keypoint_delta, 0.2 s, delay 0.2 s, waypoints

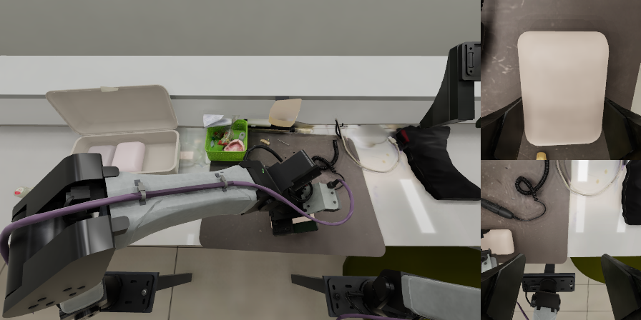R 357 248 215, 2 88 48, 100 -1 -2, 87. L 124 529 126, 56 83 -6, 0 -7 -100, 80. Camera 558, -1 87 49, 100 1 0

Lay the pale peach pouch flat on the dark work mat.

R500500500 L499499499498500494498501508
